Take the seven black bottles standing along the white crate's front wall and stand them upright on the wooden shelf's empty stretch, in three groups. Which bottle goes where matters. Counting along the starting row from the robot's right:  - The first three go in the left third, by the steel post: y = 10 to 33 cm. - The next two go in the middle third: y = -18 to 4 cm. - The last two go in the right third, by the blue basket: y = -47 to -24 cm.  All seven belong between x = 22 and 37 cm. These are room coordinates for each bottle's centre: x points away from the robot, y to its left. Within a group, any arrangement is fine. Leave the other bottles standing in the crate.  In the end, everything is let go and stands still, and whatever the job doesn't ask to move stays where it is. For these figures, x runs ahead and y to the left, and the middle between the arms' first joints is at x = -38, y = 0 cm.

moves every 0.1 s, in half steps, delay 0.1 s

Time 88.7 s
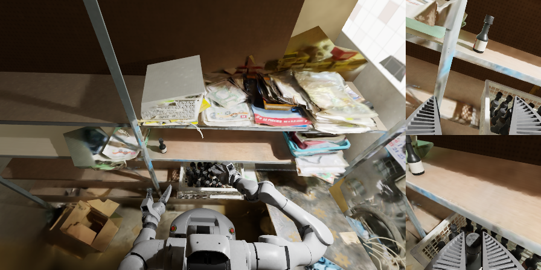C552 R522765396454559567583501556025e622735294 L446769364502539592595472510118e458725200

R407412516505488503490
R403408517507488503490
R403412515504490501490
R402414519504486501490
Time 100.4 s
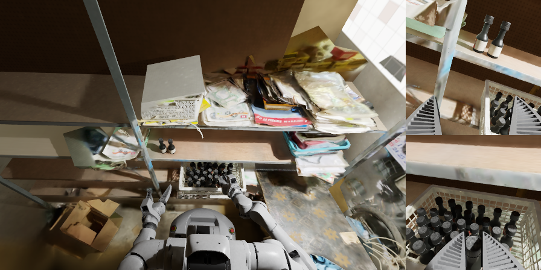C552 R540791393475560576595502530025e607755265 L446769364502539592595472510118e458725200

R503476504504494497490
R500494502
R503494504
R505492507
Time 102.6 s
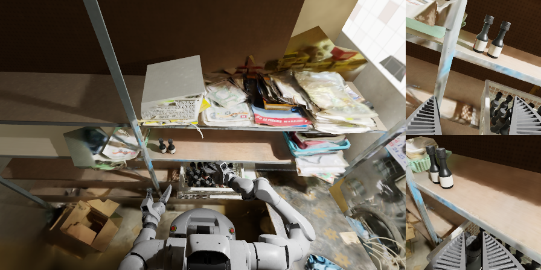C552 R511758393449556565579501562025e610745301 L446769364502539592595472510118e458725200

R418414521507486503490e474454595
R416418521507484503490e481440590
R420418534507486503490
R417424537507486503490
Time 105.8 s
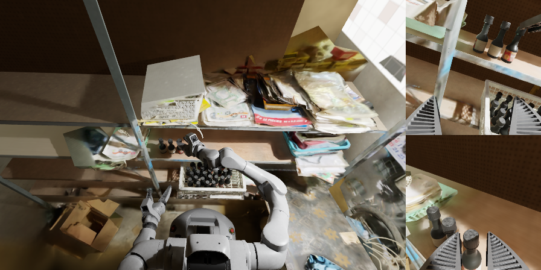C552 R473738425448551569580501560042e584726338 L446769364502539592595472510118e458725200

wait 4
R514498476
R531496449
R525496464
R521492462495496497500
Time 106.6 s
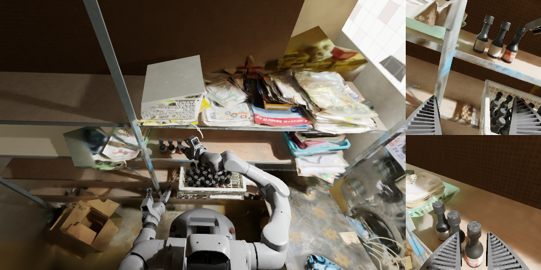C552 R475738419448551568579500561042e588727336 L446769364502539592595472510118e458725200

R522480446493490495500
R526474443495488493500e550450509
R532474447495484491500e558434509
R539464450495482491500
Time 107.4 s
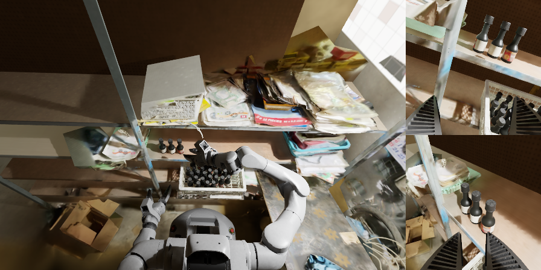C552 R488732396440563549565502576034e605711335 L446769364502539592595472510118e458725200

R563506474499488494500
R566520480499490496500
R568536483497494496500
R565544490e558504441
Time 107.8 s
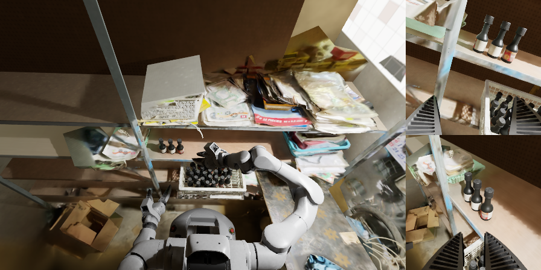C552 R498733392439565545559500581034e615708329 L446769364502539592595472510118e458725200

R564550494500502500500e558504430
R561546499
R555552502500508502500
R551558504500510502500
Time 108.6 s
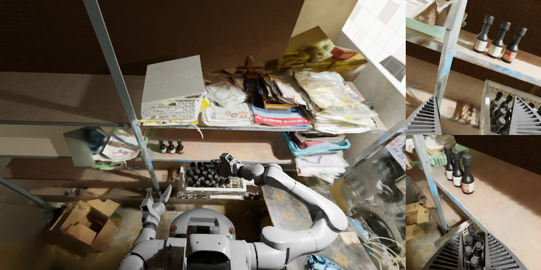C552 R518753393442563552566500575034e631712303 L446769364502539592595472510118e458725200

R531568505500520502500e505532455
R527578502498522502500
R524572500498520502500
R520570501500522502500
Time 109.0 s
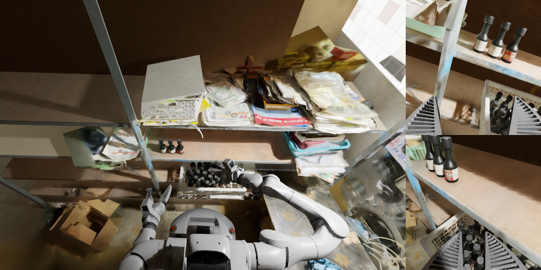C552 R524765395448561560576500565034e632717294 L446769364502539592595472510118e458725200

R518574501500526502500
R510570497500524502500e479566471
R505570495500524502500e469576468
R504580487499526504500
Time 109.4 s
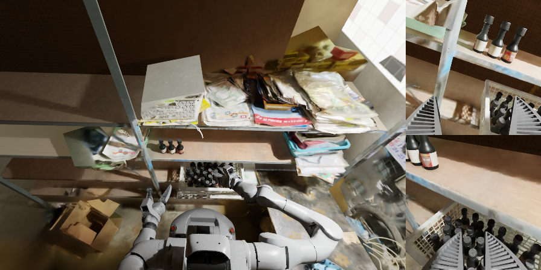C552 R528779396459560569586499551034e630726289 L446769364502539592595472510118e458725200

R502574488499524504500
R502570488498526502500
R502570490498526502500
R498564488498524502500
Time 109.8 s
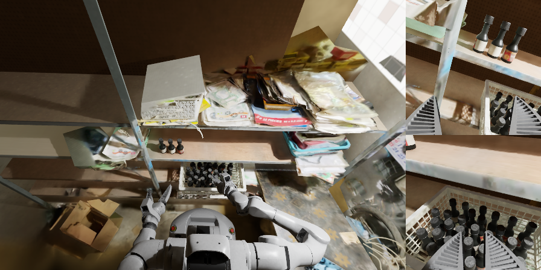C552 R530793394472559575594499535034e623739283 L446769364502539592595472510118e458725200

R499540492500516502500e459550470
R497530492500512502500e461544470
R500536490498512500500
R500538490498512500500
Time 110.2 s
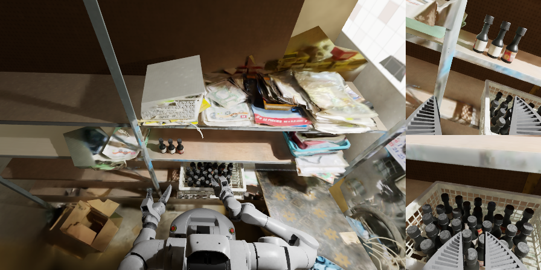C552 R530801393480559579597500524034e615749277 L446769364502539592595472510118e458725200

R499530492498510500500
R501522494500508500500e466528473
R502516498500506500500e465528471
R497522490496506501500
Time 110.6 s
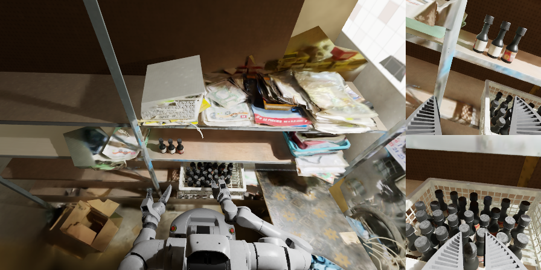C552 R530806392486558580598500518034e610754273 L446769364502539592595472510118e458725200

R497516494
R502512498500504500500
R504514497500504500500e471518472
R502512498500506500500e463522467
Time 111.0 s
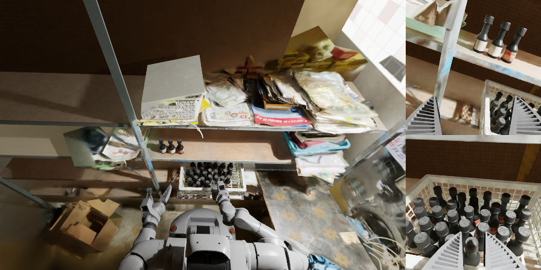C552 R530809391488559580599500515034e606757270 L446769364502539592595472510118e458725200

R497514490
R499508496
R507502503
R507500503
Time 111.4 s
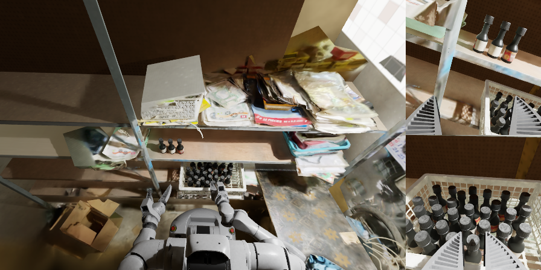C552 R529810390489559580599501513034e602759267 L446769364502539592595472510118e458725200

R507500503
R507500503
R504500501
hold
hold
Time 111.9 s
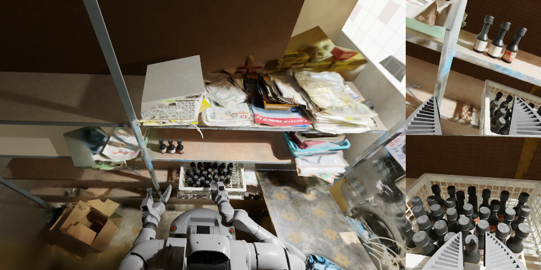C552 R530810391489559580599501513034e601759267 L446769364502539592595472510118e458725200

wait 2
R496518511
R491536520
R485540522
R489534522e464516491
R491526518e465516485
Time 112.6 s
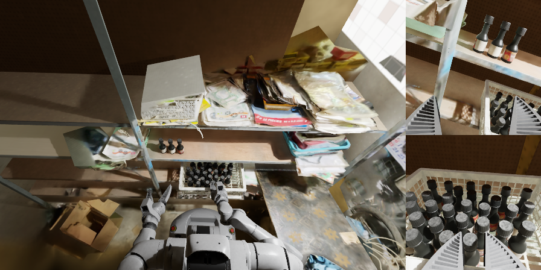C552 R530817394490559580599500513034e599760268 L446769364502539592595472510118e458725200

R490528503
R493524497
R497524492
R498522490496498499482e488504490
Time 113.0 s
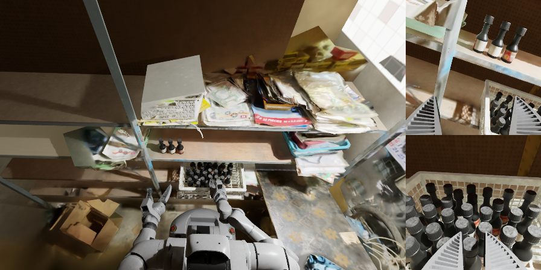C552 R528818398489557581599501512034e594762266 L446769364502539592595472510118e458725200

R498522488496498499482e488504488
R500522486494498499492
R500524484493498497495
R498524484493498497495
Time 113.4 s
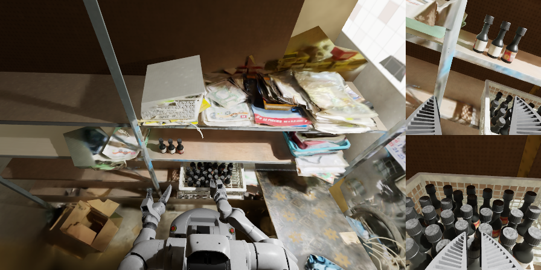C552 R529818398489557582599501512021e593763265 L446769364502539592595472510118e458725200

R498522484495498497495
R500508484496498499505
R500494484496498499500
R500456486496490499500
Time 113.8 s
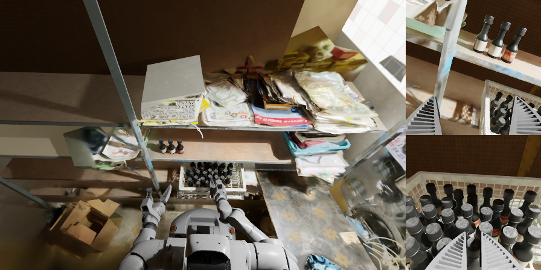C552 R529817397489558581599501513021e593763266 L446769364502539592595472510118e458725200

R499420492498484498500e521492507
R502390498500478498500e529488518
R488388490498470502500
R491390493500470500500
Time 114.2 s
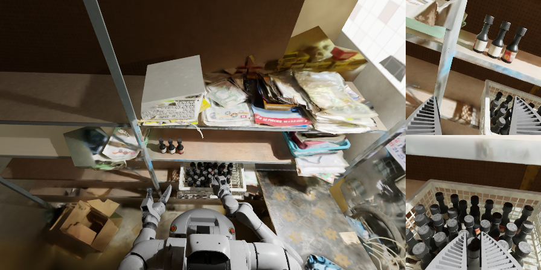C552 R529798396478560577596501526021e599760270 L446769364502539592595472510118e458725200

R495394497502472498500
R494436499502482500500
R496478501502494500500e502498510
R493498497e492506499
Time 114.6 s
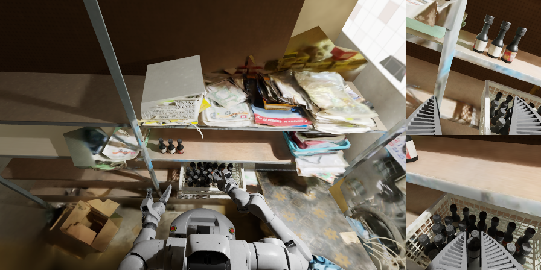C552 R529785396470559575593500537021e605756276 L446769364502539592595472510118e458725200

R494498499
R496498499
R496498499
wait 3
R502512500502504502500
R504524499506508501500
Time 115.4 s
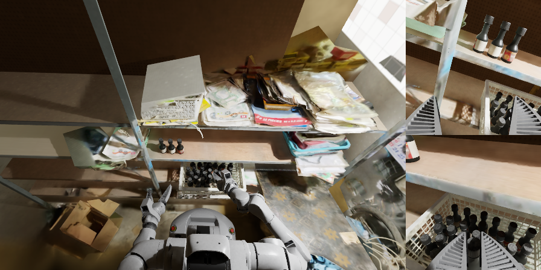C552 R529785396470559575593500537021e604757275 L446769364502539592595472510118e458725200

R503552491505514503500
R505570491505520503500
R503554491503514504500
R501552494500516502500
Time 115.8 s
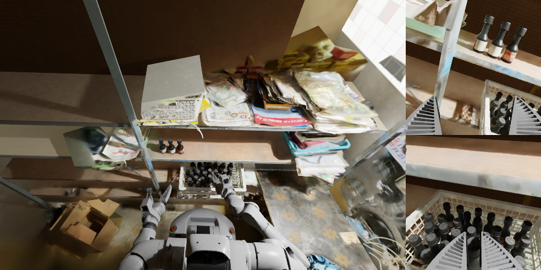C552 R530794396477555580596499528021e601759266 L446769364502539592595472510118e458725200

R502564498498520502500
R500566498498520502500
R502554500500514502500e451518471
R500546498498510502500e460512474
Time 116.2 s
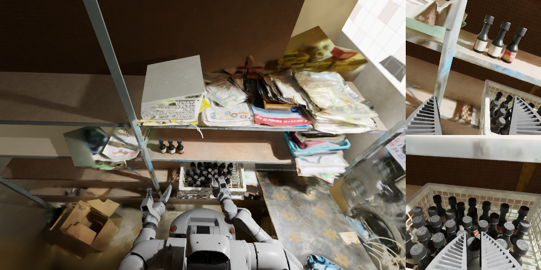C552 R531806396486554583599500517020e595762261 L446769364502539592595472510118e458725200

R497542496496506503500
R498530498500506500500
R500518498
R500514498
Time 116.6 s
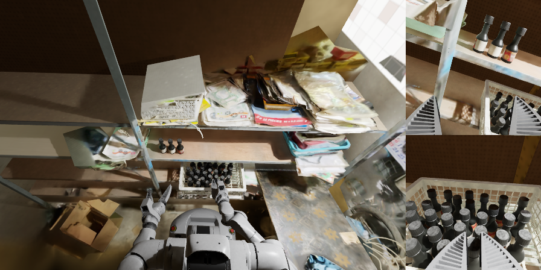C552 R530812395490555583599500512020e590763258 L446769364502539592595472510118e458725200

R502516500e486502488
R498516498e484502488
R500516498
R502514500
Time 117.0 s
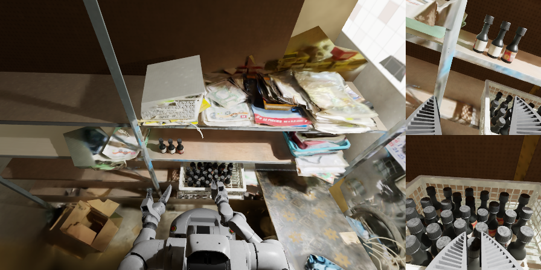C552 R530815395490555583599500512020e588764256 L446769364502539592595472510118e458725200

R500512500
R498512498
R498510498
R498506498498500502514
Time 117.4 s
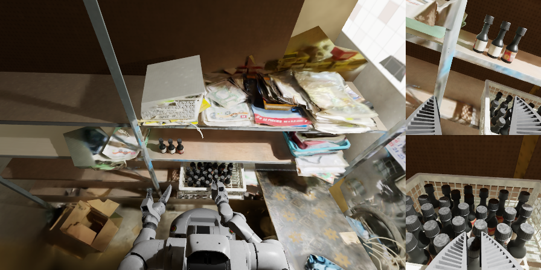C552 R531817395490555583599500512020e587764256 L446769364502539592595472510118e458725200

R498502498500500502514
R500502498500500500510
hold
hold
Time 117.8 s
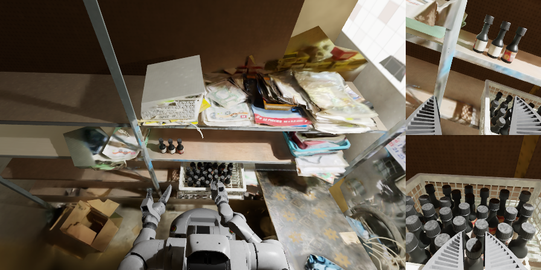C552 R530817395490554583599501512033e587764256 L446769364502539592595472510118e458725200

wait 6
R500508500496500501500
R500518502490500500500
R501514504492500499500
R503506508
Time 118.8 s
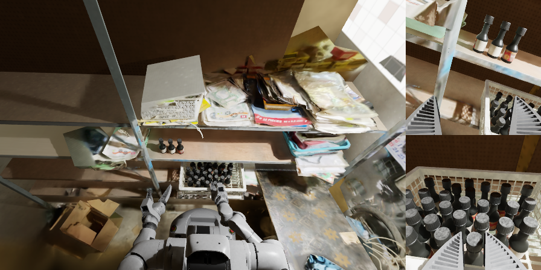C552 R530820395490558581599500512033e587764257 L446769364502539592595472510118e458725200

R503502504498500500482
R499498504498500502482
R500498502500500502489
R500498502500502502491
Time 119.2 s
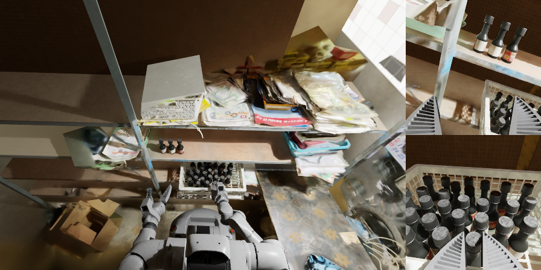C552 R531821395490559580599500512025e586764258 L446769364502539592595472510118e458725200

R498498502500502502491
R500498502500500500491
R502484502
R500470500
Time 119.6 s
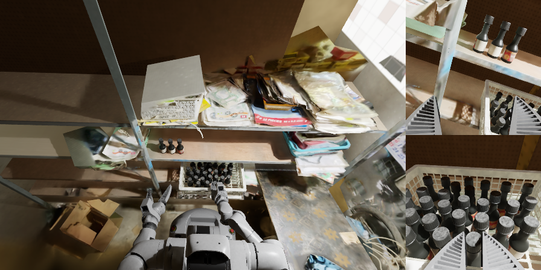C552 R531821395490559580599500512025e586764258 L446769364502539592595472510118e458725200

R498436500500492500490
R498410498500482502490e526494514
R500388500502472500490e545488530
R493388493500466500490
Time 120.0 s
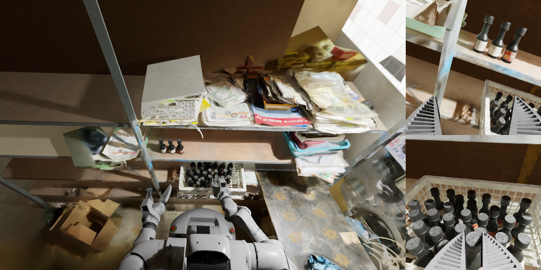C552 R531807395483559579598501520025e590763261 L446769364502539592595472510118e458725200

R495388497502464498490
R496392499502466498490
R498438500502480498490
R501478504502494498490e519488517
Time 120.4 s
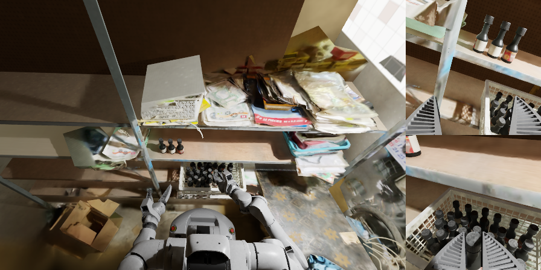C552 R530787394466560573591501541025e600760271 L446769364502539592595472510118e458725200

hold
R498496502
R496498501
R496498501
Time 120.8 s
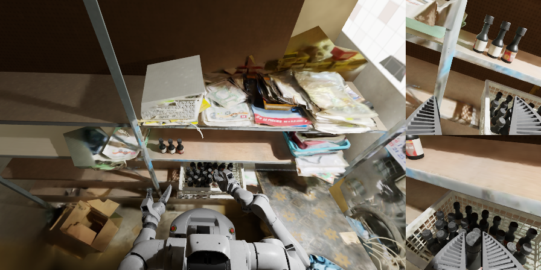C552 R531785394466560572590500543025e602758273 L446769364502539592595472510118e458725200

hold
hold
hold
hold
